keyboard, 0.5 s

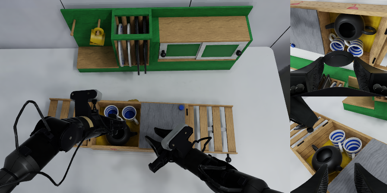R 21 650 119, -69 47 55, 70 24 68, 31. L -106 637 156, 33 89 32, -94 33 6, 53. Camera 799, 0 94 35, 100 0 0

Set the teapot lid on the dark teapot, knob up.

R> a9 r42 w22 k23 e13 j31 x1 L> d8 r35 w10 k21 q20 l27 x7
